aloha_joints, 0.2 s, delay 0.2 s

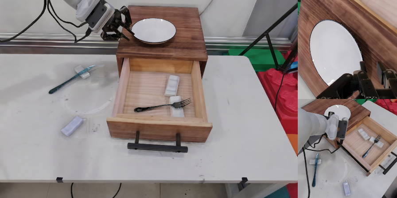R joints -126 -47 330 -84 -62 -57 -92, 689 124 197, 53 -36 -76, -62 45 -64, 24. Camera 113 -214 622, 59 25 -77, 41 -91 1
[-2.203, -0.817, 5.755, -1.471, -1.079, -0.999, -1.610, 0.27]

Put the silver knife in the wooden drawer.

[-2.225, -0.805, 5.804, -1.334, -0.967, -1.177, -1.866, 0.28]
